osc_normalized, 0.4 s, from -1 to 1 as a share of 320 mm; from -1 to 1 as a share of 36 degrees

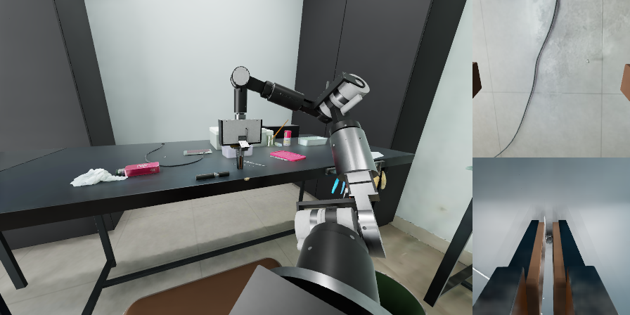R 392 -499 13, 0 0 -100, 62 78 0, 4. L 492 470 -85, 28 4 -96, -64 -74 -21, 74. Base. Head -56 17. Camera 96 -35 208, 53 -79 -29, -83 -56 0

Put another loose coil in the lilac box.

[0.000, -0.002, 0.035, -0.001, 0.004, -0.001, 0.98, 0.000, 0.000, 0.000, 0.000, 0.000, 0.000, -1.00, 0.000, 0.000, 0.000, 0.000, 0.000]
